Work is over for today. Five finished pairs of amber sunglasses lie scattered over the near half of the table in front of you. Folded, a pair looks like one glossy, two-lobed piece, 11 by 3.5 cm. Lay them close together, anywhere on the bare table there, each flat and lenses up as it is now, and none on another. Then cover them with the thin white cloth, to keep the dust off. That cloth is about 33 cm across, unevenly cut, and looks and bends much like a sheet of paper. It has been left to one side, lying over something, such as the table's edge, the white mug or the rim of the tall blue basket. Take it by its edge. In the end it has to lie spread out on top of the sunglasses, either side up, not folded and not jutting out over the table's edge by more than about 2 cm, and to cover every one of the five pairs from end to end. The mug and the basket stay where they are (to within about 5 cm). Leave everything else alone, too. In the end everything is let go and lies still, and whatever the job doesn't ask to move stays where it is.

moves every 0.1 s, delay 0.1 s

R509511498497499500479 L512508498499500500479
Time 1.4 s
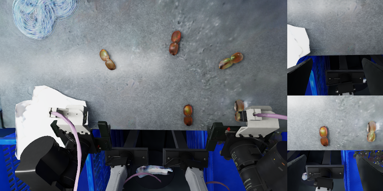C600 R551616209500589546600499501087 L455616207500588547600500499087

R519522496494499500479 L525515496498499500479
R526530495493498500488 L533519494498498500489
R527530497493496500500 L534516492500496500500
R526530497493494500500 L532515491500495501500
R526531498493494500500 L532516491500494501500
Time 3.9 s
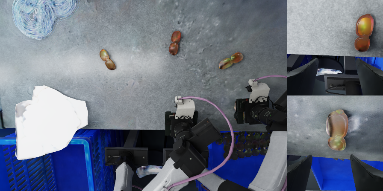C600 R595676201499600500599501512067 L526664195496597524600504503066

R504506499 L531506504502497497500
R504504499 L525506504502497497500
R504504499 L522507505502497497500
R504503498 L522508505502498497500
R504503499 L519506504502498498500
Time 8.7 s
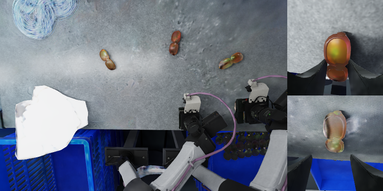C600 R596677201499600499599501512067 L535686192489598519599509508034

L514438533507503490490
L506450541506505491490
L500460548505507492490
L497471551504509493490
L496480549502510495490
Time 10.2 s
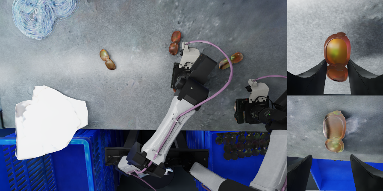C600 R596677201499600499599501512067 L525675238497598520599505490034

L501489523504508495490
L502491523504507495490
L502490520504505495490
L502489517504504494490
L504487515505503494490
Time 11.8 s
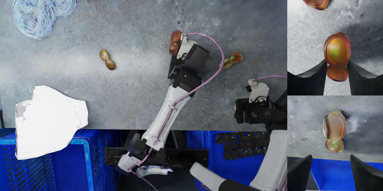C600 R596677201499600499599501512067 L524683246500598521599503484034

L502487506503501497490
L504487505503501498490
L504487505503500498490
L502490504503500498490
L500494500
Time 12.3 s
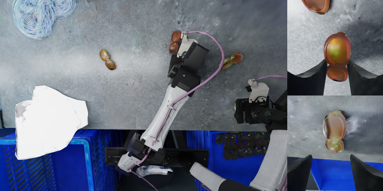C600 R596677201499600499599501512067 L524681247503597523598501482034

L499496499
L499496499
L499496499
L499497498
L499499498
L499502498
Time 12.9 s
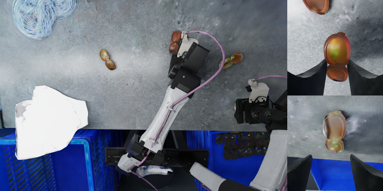C600 R596677201499600499599501512067 L525679247504597524598501482034

L499503499
L499502499
hold
hold
hold
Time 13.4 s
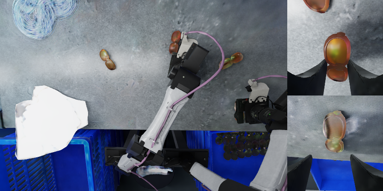C600 R596677201499600499599501512067 L524680247504597524598501482034

hold
R501515500 L500507502
R502529501499499500500 L499514504
R501537498 L498517503
R495539491495498503500 L497519502
R494530490496498503500 L498517500
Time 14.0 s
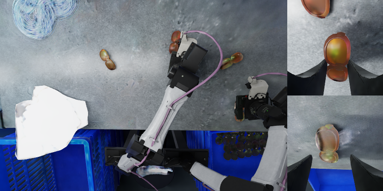C600 R599684204501600502599499512067 L524682249504597526599500483034

R495522491497498502500 L499516499497500502490
R495515491497498502500 L499515498497501502490
R494511491497499502500 L499514499497501502490
R494510490497499502500 L499514499497501502490
R494509490497499502500 L499514499497501502490
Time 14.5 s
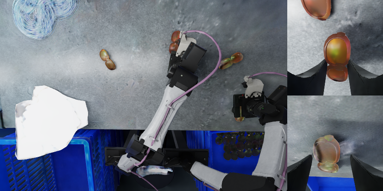C600 R599688204501600501599499513067 L524683249505596526599500483034

R494509491497499502500 L499514499497501502490
R494509491497499502500 L499514499497500502490
R496507493 L499514499497500502490
R496506493 L500511499
R496506494498499502460 L501504501500500500515
R495506494498499502460 L501498503501500499515
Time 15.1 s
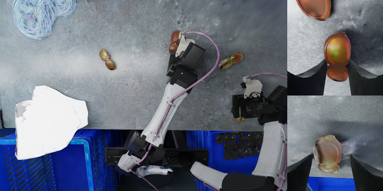C600 R599689203501600500599499514058 L524687248503597522598501483034

R496505495499500502460 L502496503501500499513
R496502496500500502467 L502496503
R495502496499500502467 L501498501
R496502496499500502467 L499501498
R496502496 L499501498
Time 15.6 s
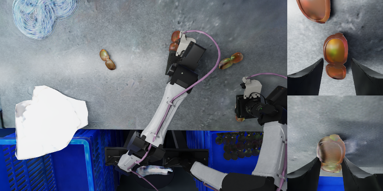C600 R599689202501600499599499514034 L524686249503597524598501483048

R496487496 L499487498
R496473496 L499472497
R499459501 L499460502
R506447511505500496490 L499456505503499498500
R503444520508501494490 L488464506503496499518
R495444523508502494490 L478473507502493499518
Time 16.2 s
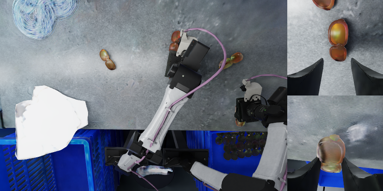C600 R596682199495600492599506514034 L523673248503597523599501483052

R484456529507504495490 L466485507501490500510
R474466534507506495490 L460486509502488499500
R468476535506508496490 L458486506503487499500
R467479534506509496490 L458485504503487499500
R467482534506510497490 L460485504503487499500
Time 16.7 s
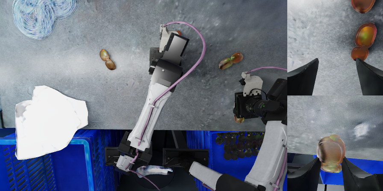C600 R588673207498600494599503512034 L508672251499598521600502496066

R466484534505511497490 L460486504503487499500
R465486534504511498490 L459489504503487499500
R464490534503511499490 L458489503503486499500
R464493533503511499490 L458488503503486499500
R464494532503511500490 L459488504503486500500
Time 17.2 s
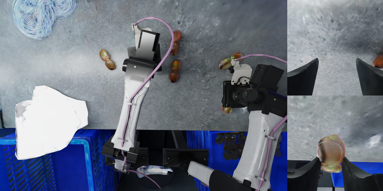C600 R574671218500600497600500505034 L490672253496598520599501513066

R463493532503511500490 L460488504504487500500
R463493533503510500490 L460489504503487500500
R462493533503510500490 L459488503503487500500
R462493533503510500490 L458488504503486500500
R462493533503511500490 L458489504503486501500
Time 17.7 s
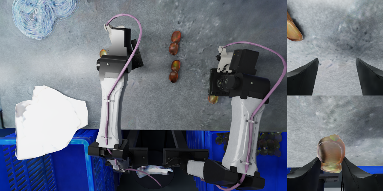C600 R560672229501600497600499497034 L472672256493598520596501529066

R462493532503511500490 L459489505503486501500
R461494532503510500490 L460489507503486501500
R463495530503510500490 L462491509503487501500
R472495523503508501490 L473497507502490501500
R478500518503507501490 L478507504500492501500
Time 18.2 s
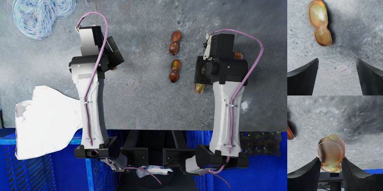C600 R546672239501600497599498489034 L455669258490597522589499545066

R482502515503506501490 L482511503499493501500
R482504514503505501490 L483511504500493502500
R483502512502504501490 L485508505501494502500
R487502512503503501490 L489508504501495502500
R490502511504503501490 L493510503500496502500
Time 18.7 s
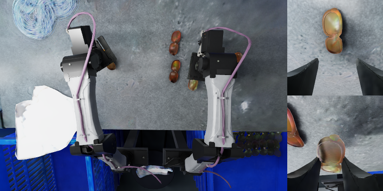C600 R542676241501600495599498485034 L448672258489597520586499551066

R491502510504502501490 L495513501499497502500
R491503507503502501490 L495516500499497502500
R491506504 L494517498498497502500
R490508501 L494518495497497501500
R490507500 L495517495497497501500
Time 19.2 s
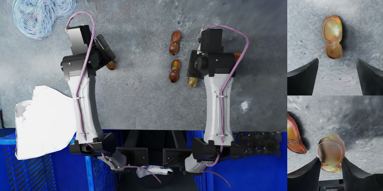C600 R541678244501600499599498483034 L447674260488597523586498552066

R490503500 L496515494497497501500
R491501501 L498512494497497501500
R491500501 L498510495497497501500
R492500501 L498509495497497501500
R491501501 L498509496497498501500
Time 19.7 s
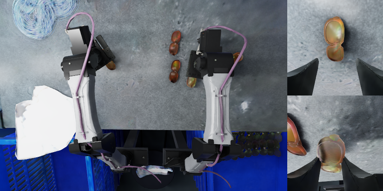C600 R541679244501600498599498483034 L446675260488597522585498553066

R493501501 L498509496497498501500
R495500500 L499507496
R498500500 L499504497
hold
hold
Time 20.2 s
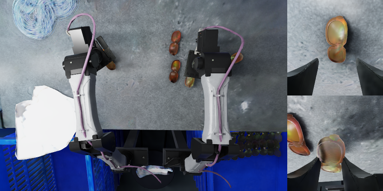C600 R539679244501600499598499482034 L446677259487597520584500554066

hold
hold
R499509501 L499512502
R497518503 L497525503
R496522502 L497530503
R495520501 L496529500
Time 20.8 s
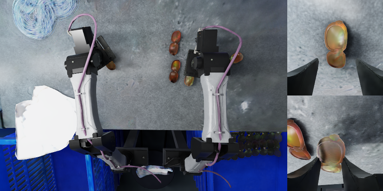C600 R539682245501600500598499482034 L445682260487597520584500555066

R496513501 L497519501
R498508501 L498511502
R499504500 L499505503
R499502500 L499505502
L499504501
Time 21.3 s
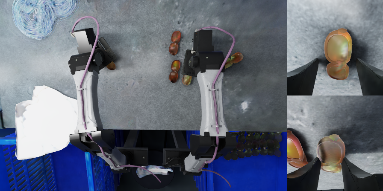C600 R538687246501600499598499482034 L445688260487597519583500555066

L499505501
L499505501
L499505501
L499505501
L500504500
R500500500500500500515 L500504500500500501460
R500500500500500500515 L499504500500500501460
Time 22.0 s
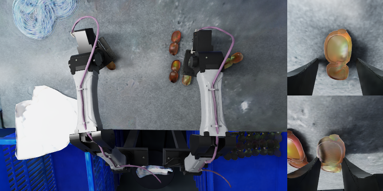C600 R538688246501600498598499482034 L445688260487597520583500555057

R500500500500500500514 L501505499499500500460
L501505497499501500467
L501505497499501500467
L501505497498500500467
L501505497
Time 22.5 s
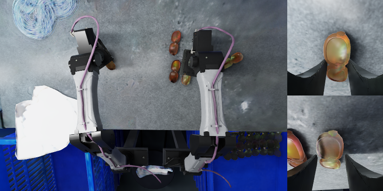C600 R538688246501600498598499482049 L444688261486597521583500555034

R500486500 L501491497
R500472500 L501476497
R502459504 L501463501
R503452511505501499500 L501450511505501501490
R513456513508506497518 L508445514508504501490
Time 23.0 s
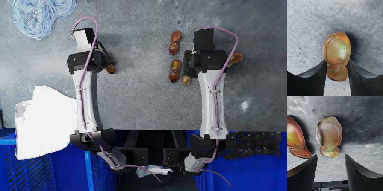C600 R538680244501600495598499482049 L445684256488598513583503555034

R523464512509512496518 L515447512508506501490
R534474510509518494510 L526458507507510500490
R545477511511522492500 L538465506507514500490
R552478511512524490500 L546472502506517500490
R552477511514525489500 L548472498506517500490
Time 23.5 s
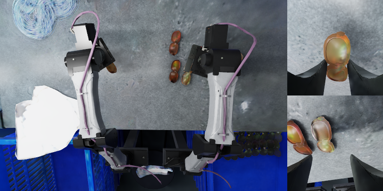C600 R544674248503600502594498467066 L451675258488598515587503548034

R550476507513525489500 L547472497507517499490
R550475505513525489500 L545469497508517498490
R551476505513525489500 L546468498508517498490
R551476504512526488500 L547469497508517498490
R551476504512526488500 L548471497508517497490
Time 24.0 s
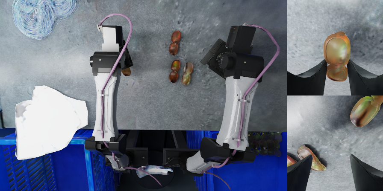C600 R560674253515598513580496440066 L468676255490598516595505530034

R551476504512526488500 L548471496507517497490
R550480503512525489500 L547471497507517496490
R549484502511525489500 L548471497507517496490
R539489499509519491500 L548472496507518496490
R529493497507514492500 L549472497507518496490
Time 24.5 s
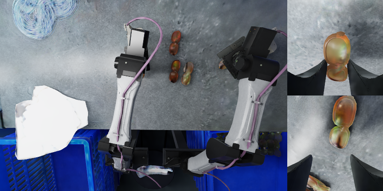C600 R576676258528594518559498420066 L485676253494598517599505510034

R520494495504509494500 L549473497507517495490
R516488495503506494500 L546474499507516495490
R515483497504505494500 L536474502507512495490
R515482496504504495500 L529480505507510495490
R514481496504504495500 L524487505506508495490
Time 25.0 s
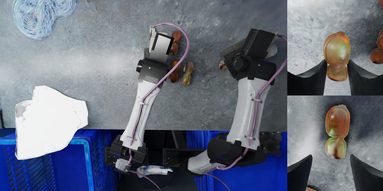C600 R578681258532593517553498415066 L500675250498598518600504491034

R514478497504503495500 L523492505506508495490
R514477497504503495500 L520493501504507496490
R514476498504503495500 L516497497502505497490
R514476498504503495500 L512497499502504497490
R514475498504503495500 L510497499502504497490
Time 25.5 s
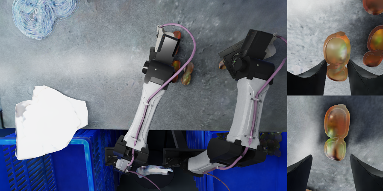C600 R578682257532593517553498415066 L504677252500598522599503487034

R514476498504503495500 L510496499502504497490
R513478498504503496500 L510497499502503497490
R509484499502502497500 L511496500502503497490
R504494499 L511493500502503497490
L511491500502503497490
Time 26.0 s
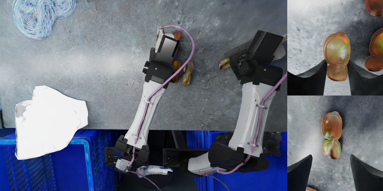C600 R582676257536591520551499414066 L504681251500598522599503486034

L511491500502503497490
L510491500502503497490
R499500502 L510491500502503497490
R499500502 L509491499501503497490
R499500503 L506491500501502497490
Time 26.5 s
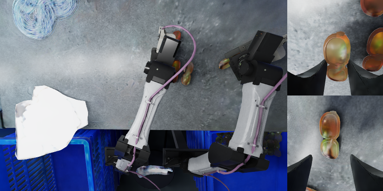C600 R582676256536591519550498414066 L506681251501597522599502485034

R499501503 L503491501
R500502502 L501492502
R500503501 L501492502
R499505500 L500492502
R499504500 L500492503
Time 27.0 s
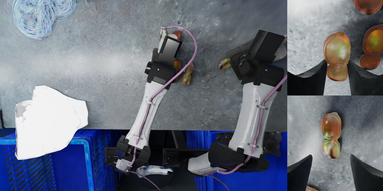C600 R582675257537591520550499414066 L507681251503598522599501483034

R499504500 L500492503
R500504499 L500492503
R500504499 L500492503
R500504499 L500493503
R499504500 L500495502
R499503500 L500497501
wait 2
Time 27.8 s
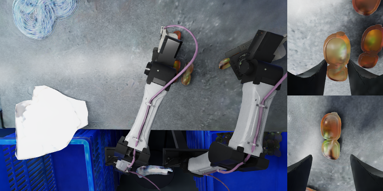C600 R582676257536591519550498414066 L507679252504597523599500483034

hold
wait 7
R503513502 L502510500
R506527504 L504518500
R506536503 L505523499
R504542495496499502500 L504529493497500502490
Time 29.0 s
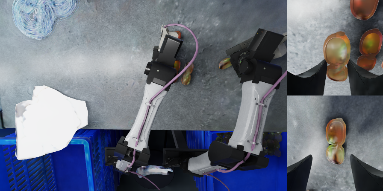C600 R583677260537590523550501414066 L508678254505596527599499483034

R503536492495498502500 L503529490496500502490
R503526492496498501500 L502528489495500502490
R501517493497498501500 L500524489495499502490
R500513493497498501500 L499522491495499502490
R500512492497498501500 L499521491495499502490
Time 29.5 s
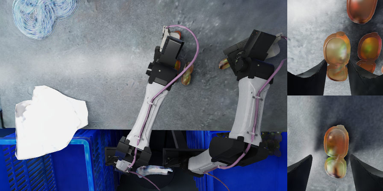C600 R585686261537590522550501413066 L509681254506596527598499482034

R500512492496498501500 L500520491495499502490
R500511491496498501500 L500520491495499502490
R500511492496498501500 L500520491495499502490
R500510492497499501500 L499520491496499502490
R499506495 L499517494496500502490
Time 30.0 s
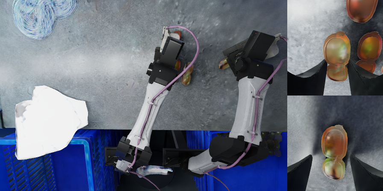C600 R585687260536591521551499414066 L510683253505596526598499483034

R500503498499500500460 L499513496497500502515
R499502498499500500460 L499507499499500501515
R499502498499500500460 L499501500500500500513
R499502499499500500467
R499502499499500500467
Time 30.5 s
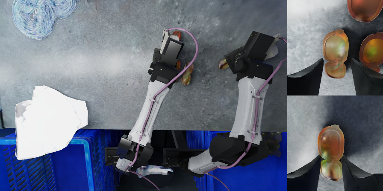C600 R585688259536591521551499414034 L510687251504597523598500483048

R499502499499500500467
R499488499 L499484500
R499474499 L500469501
R499460502 L500455503
R502448512506499498490 L503444511506499497500
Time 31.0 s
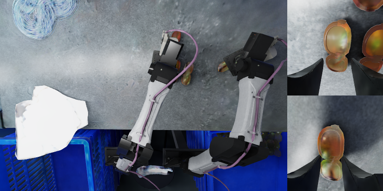C600 R584687255534593514551494414034 L508684248502598518598501483048

R497442520508496497490 L495447504508495496500
R490443520508492498490 L487452497508492495500
R480451525508487498490 L477457487509488494500
R467462527508481499490 L471460483510485493500
R457472528507478499490 L465465479510483492500
